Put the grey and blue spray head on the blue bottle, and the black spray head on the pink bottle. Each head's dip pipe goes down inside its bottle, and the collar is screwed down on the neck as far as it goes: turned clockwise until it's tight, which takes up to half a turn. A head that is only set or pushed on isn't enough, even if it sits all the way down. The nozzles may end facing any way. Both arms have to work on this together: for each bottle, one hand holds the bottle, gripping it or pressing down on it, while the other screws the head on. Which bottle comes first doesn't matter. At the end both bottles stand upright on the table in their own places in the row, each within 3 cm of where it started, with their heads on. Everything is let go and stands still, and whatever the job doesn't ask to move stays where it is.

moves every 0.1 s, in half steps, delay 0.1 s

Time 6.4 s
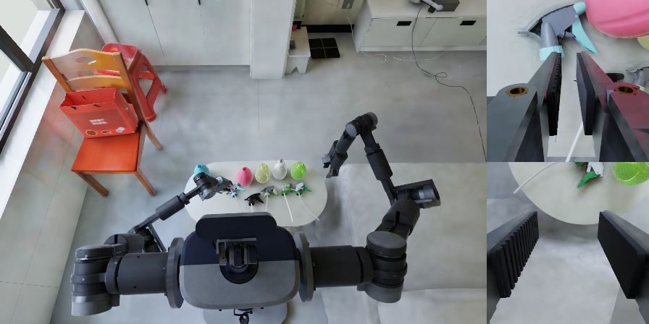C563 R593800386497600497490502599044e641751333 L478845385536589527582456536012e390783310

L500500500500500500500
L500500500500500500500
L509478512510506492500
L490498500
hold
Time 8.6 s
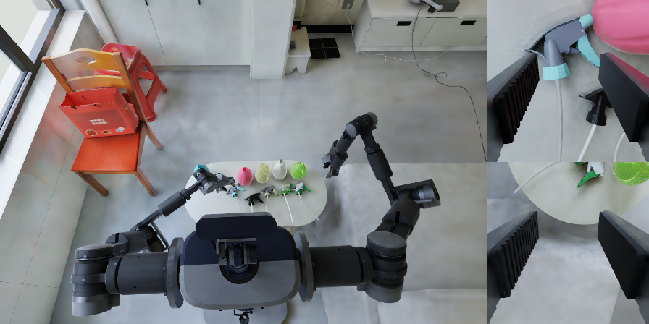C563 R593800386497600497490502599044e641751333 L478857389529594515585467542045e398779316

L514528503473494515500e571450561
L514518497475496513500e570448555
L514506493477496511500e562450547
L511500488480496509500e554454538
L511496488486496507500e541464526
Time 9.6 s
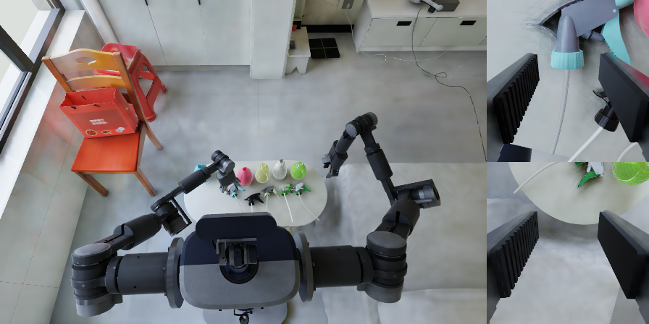C563 R593800386497600497490502599044e641751333 L481861386516598490585492553045e417764332

hold
L506520496e510494502
L510554492498502500500e524482509
L506558490e528478511
L500526494e516488507
L498506498
hold
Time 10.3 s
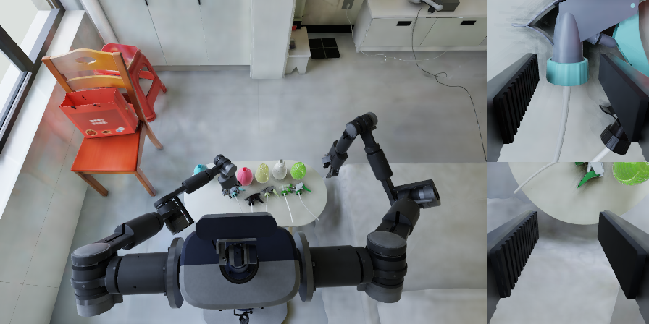C563 R593800386497600497490502599044e641751333 L482871385516598489585492552045e420762333

hold
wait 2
L500500500500500500469
L500500500500500500469
L500500500500500500479
L500500500498500500485
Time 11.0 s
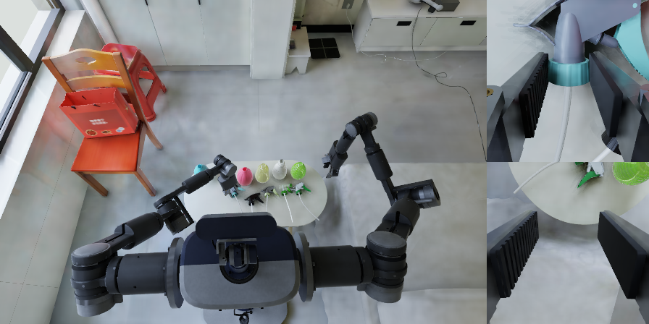C563 R593800386497600497490502599044e641751333 L482871385516598489585492552030e420762333

L500500500498500500485
L500498502500500500485
L496472494506502498490
L491448488510504496490
L472440499520510491490
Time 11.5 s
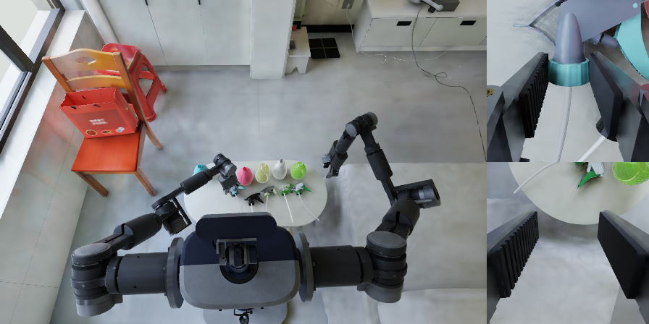C563 R593800386497600497490502599044e641751333 L482864384517598492586489550030e412766331

L459434516529512487490
L447434530531514487490
L442434540533514487490
L442436544533512487490e420530452
L444440540531512487490e430526449
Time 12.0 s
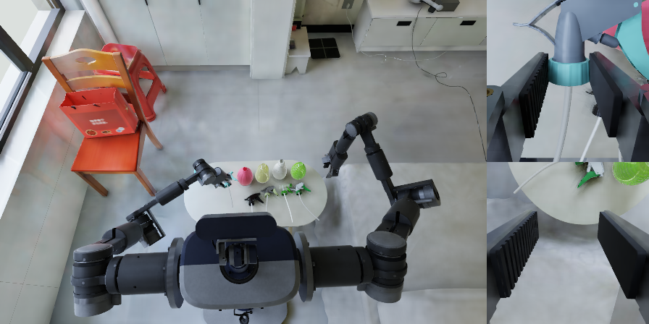C563 R593800386497600497490502599044e641751333 L471844393530594519588465531030e387775321

L454444534531512487490
L454448536532512489490
L459456530531512487490
L463464524531514487490
L469478519530512489490
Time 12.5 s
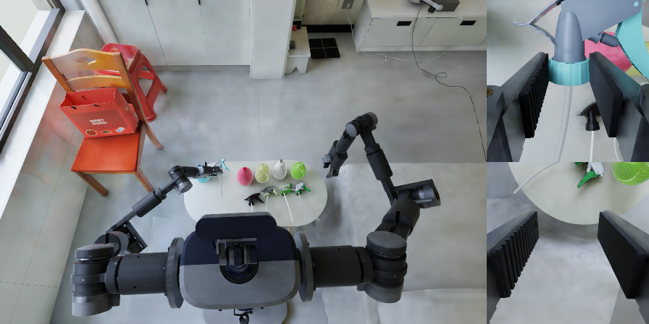C563 R593800386497600497490502599044e641751333 L462829402546579541585447506030e369779310

L475486513530512489490
L484500503516508495490
L486510499
L496504502
hold
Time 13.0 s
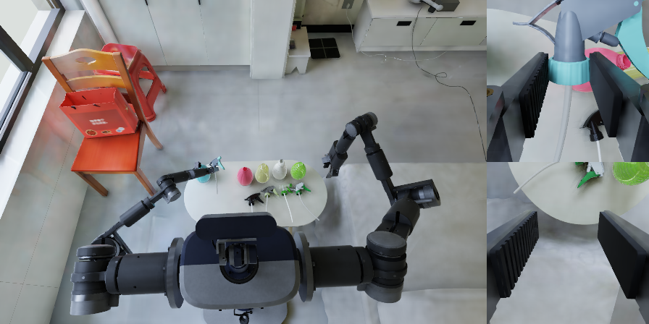C563 R593800386497600497490502599044e641751333 L459827403552570548582443494030e360779302

L498502504
L500502504
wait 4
L502498504502500498490e502504496
L503492512510502498490e505508486
L505482524522506497490e507514474
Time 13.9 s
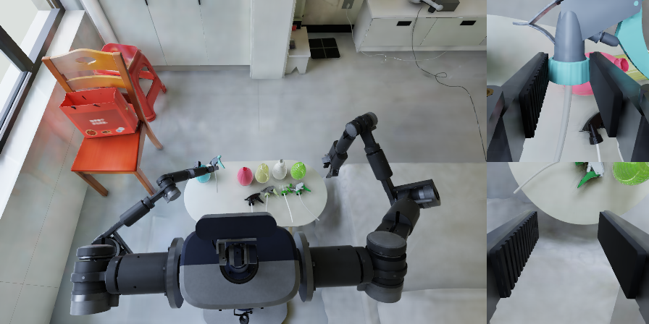C563 R593800386497600497490502599044e641751333 L459826405553568551582443491030e361780300

L505478532530508495490e508520462
L498474536538508498490e512524452
L490468536546506500490e515526443
L481466531548504502490e515526437
L471466521550504508490e517524433
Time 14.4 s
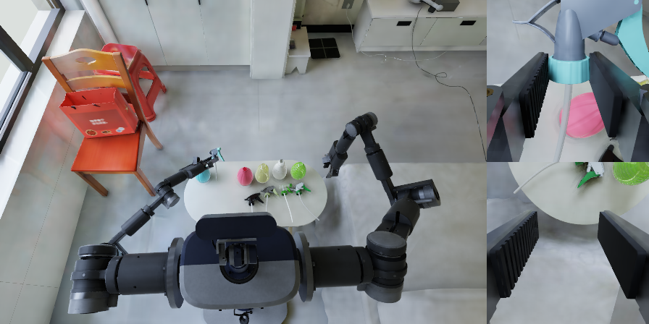C563 R593800386497600497490502599044e641751333 L458816416558542570580453462030e364786288

L461464512552502512490e517522431
L458466502549500514490e517518431
L456472492545498514490e515514435
L459476486541496514490e515510441
L465484482533496515490e512508450
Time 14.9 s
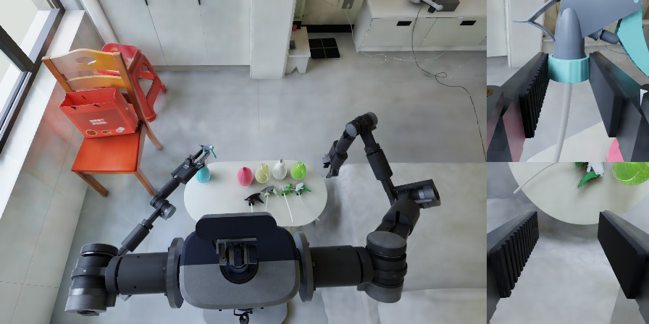C563 R593800386497600497490502599044e641751333 L447804417555512583584488447030e367790273

L475490483522496511490e510504464
L484494489512498505490e507502478
L494500496e504502490
L498504500
hold
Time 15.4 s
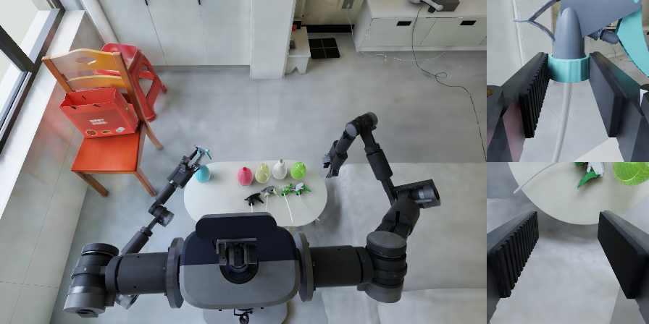C563 R593800386497600497490502599044e641751333 L443802415553506585585499447030e368791266

hold
hold
R492502506500498500500e496500504
R467508517502490506500e481504511
R433512531503480512500e463510518
R402518544503474516500e443510530
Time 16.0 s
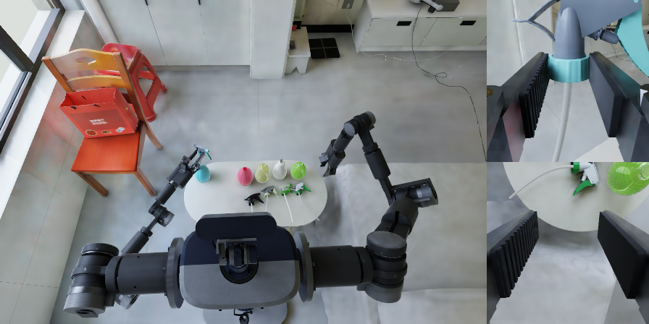C563 R586801389493600498482500598044e636752336 L443802415553506585585499447030e369791266

R372520552505466520500e424510539
R345520557507458522500e410508542
R325518554509454520500e398502544
R312516550513452521500e388496543
R302512543515448519500e382490539
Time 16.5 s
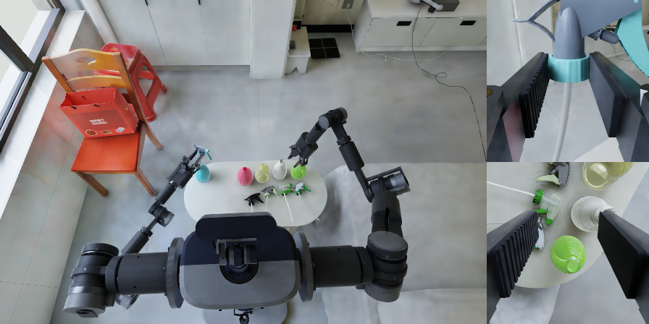C563 R540808407472596500442483580044e611752346 L443802415553506585585499447030e369791266

R300510531517446515500e376484535
R303506519521446513500e377478527
R313504508522448511500e381474519
R328502500522452507500e387468513
R344500493522456503500e398466508
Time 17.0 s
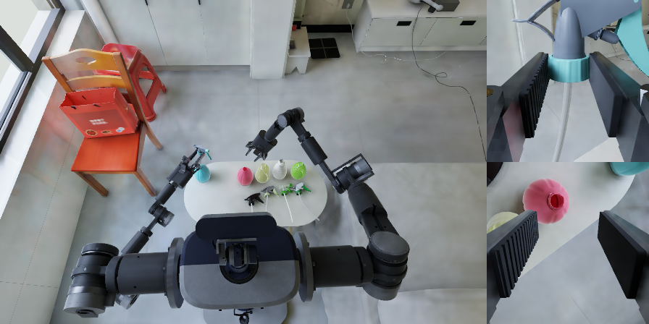C563 R496810412462593503417464542044e585748351 L443802415553506585585499447030e369791266

R368498488520460501500e410468502
R394496487516468501500e428474497
R423496487512478501500e448480496
R454498490508486500500e472490497
R482498495504494500500e490496498
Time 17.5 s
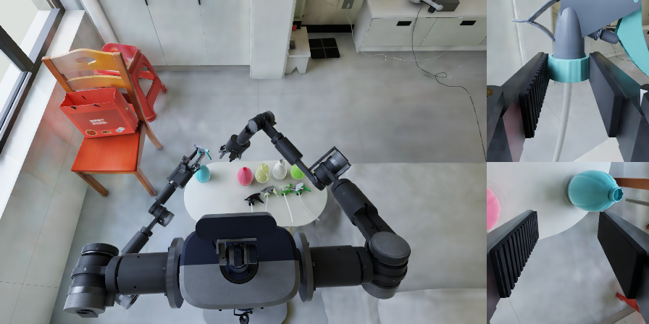C563 R471810409460591506409459513044e567742352 L443802415553506585585499447030e369791266

hold
hold
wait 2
L498510498e502502496
L492530494e500500494
L490536492e498500494
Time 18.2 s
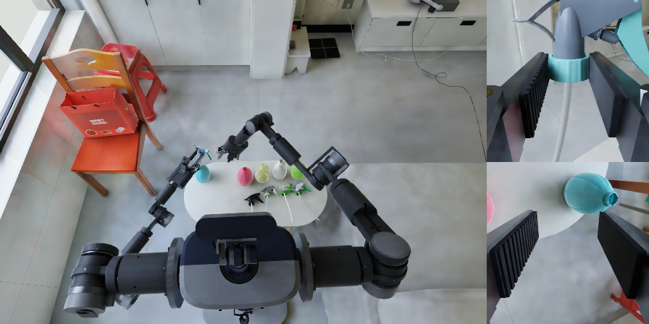C563 R471810409460591506409460512044e566742352 L443805414553505585585500447030e369791266

L494518496e498500498
L498504500
hold
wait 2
L498520502e502500504
L490564506e503500512
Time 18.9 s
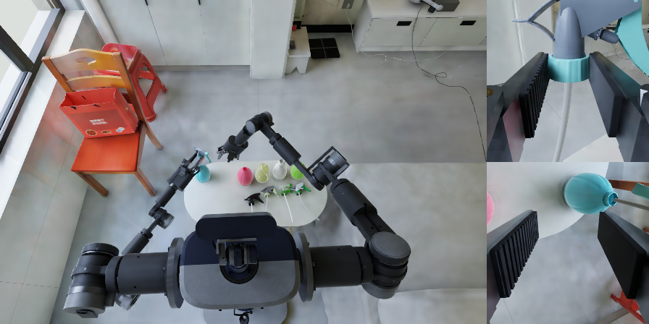C563 R471810409460591506409460512044e566742352 L441811414553506585585499447030e369791266

L480594503e505500518
L478576503e503500516
L488534501e502500508
L498508502
hold
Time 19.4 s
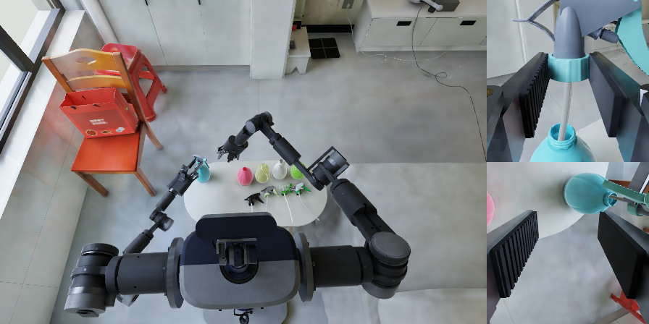C563 R471810409460591506409460512044e566742352 L438824414553506585585499447030e369791268

hold
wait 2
L500516502e504500506
L498550504e511502521
L494574506e517502531
L494562504e515502527
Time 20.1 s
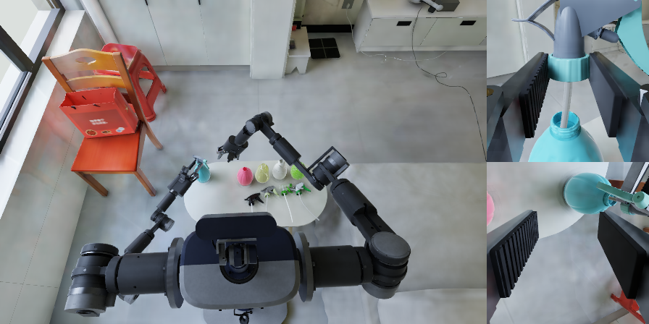C563 R471810409460591506409460512044e566742352 L437832415553506585585499447030e371791271

L498528504e505500512
L500506502
hold
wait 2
L500508498e502500502
L500520498e508502506
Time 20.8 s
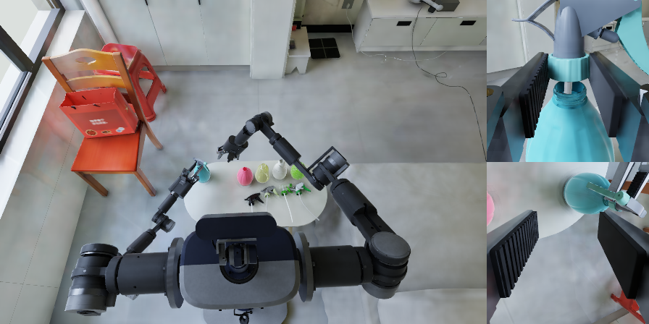C563 R471810409460591506409460512044e566742352 L437837415552506585585499448030e372791274

L500524498e508502508
L500512500e504500504
hold
hold
hold
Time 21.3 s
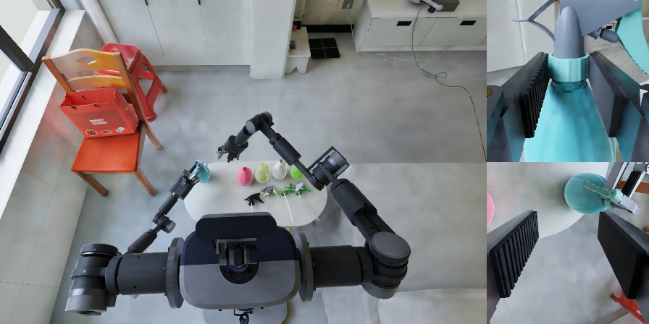C563 R471810409460591506409460512044e566742352 L437839415552506585585499448030e373792275

hold
L500498500500500500529
L500498500500500500529
L500500500500500500523
L500500500500500500506
hold
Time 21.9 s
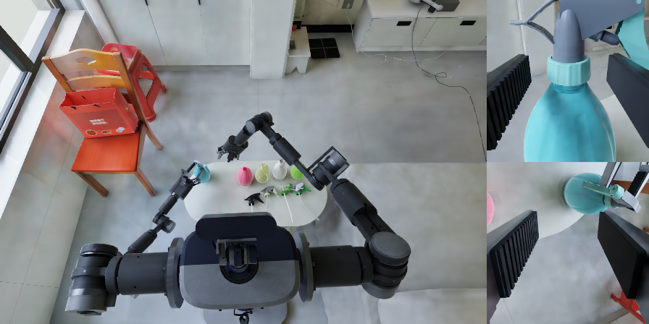C563 R471810409460591506409460512044e566742352 L437839415552506585585499448056e374792275

hold
L496512498500498500500e510502494
L492534492498492502500e529508487
L494540490496490502500e531508485
L500520492e516504493
L500504498
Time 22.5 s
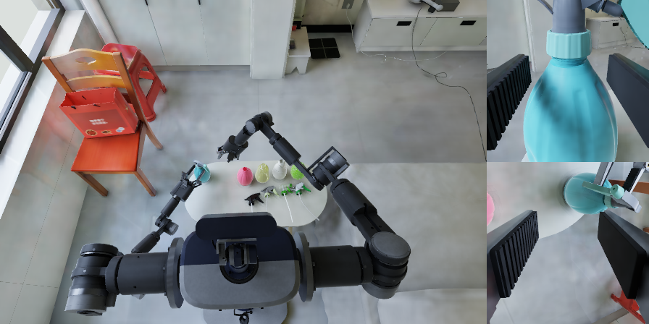C563 R471810409460591506409460512044e566742352 L436844414549507587587500451056e377793273

hold
hold
hold
L500500500500500500519
L500498500502500500519
L500498500500500500513
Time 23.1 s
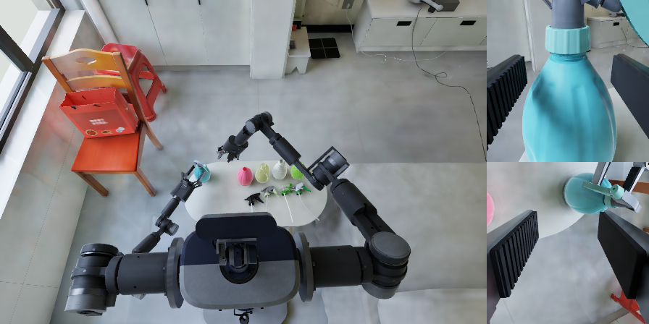C563 R471810409460591506409460512044e566742352 L436844414549507587587500451071e378793273

hold
hold
hold
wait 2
L503514512500496500500e517502513
L513538533498492502500e550504536
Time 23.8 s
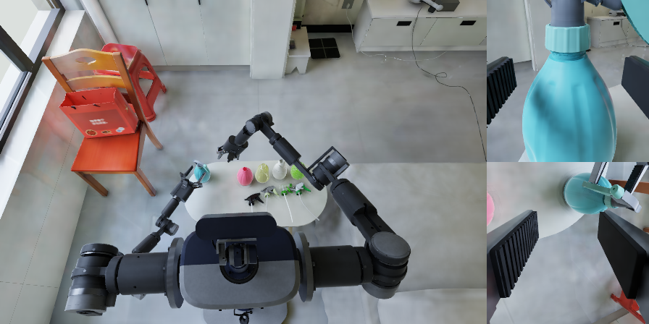C563 R471810409460591506409460512044e566742352 L436846414547508588588500453073e380793274

L520538535498492500500e556504541
L515514521e529500523
L506502506
hold
hold
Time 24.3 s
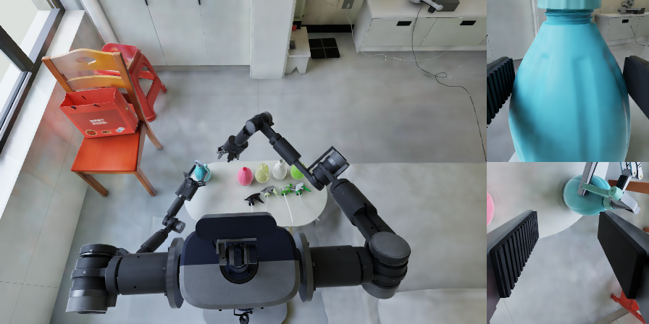C563 R471810409460591506409460512044e566742352 L439851418544508589590499456073e386793279

hold
L500498500500500500474
L500500500500500500474
L500500500500500500478
L500500500500500500478
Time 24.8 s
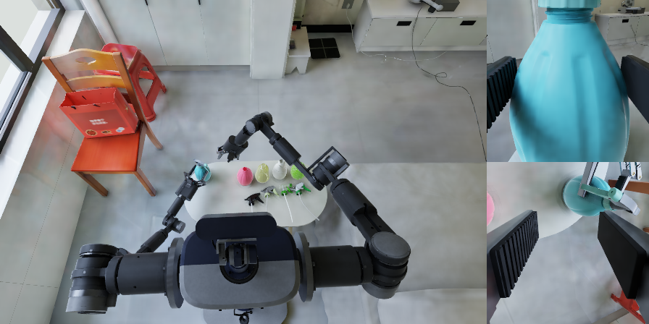C563 R471810409460591506409460512044e566742352 L439851419544509589590499456070e386794278

L500500500500500500478
L500496500
L500490500
L508482494
L517474489
L525468483
L529466479
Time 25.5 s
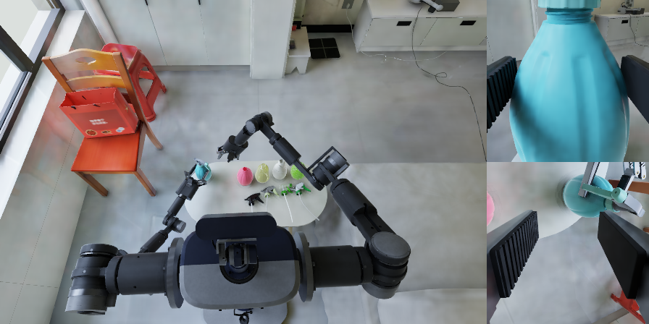C563 R471810409460591506409460512044e566742352 L441845417544509589590499456070e386794275

L519480485
L504496494
hold
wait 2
L530500493502508500490e496500510
L601506468504530498490e486496537
